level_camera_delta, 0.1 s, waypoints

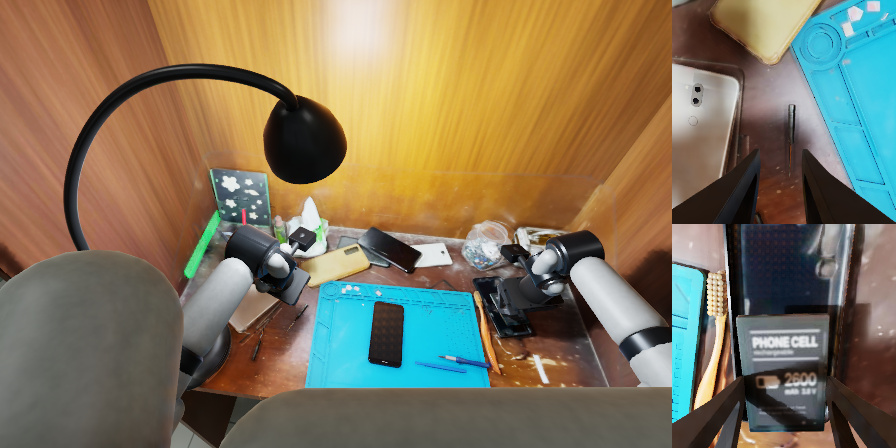R 396 660 382, -4 99 16, 99 1 14, 51. L -89 605 390, 18 94 30, 86 0 -51, 26. Base. Camera 705, 0 72 70, 100 0 0

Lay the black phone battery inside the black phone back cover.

R500504500500499499495 L500500500500500500501
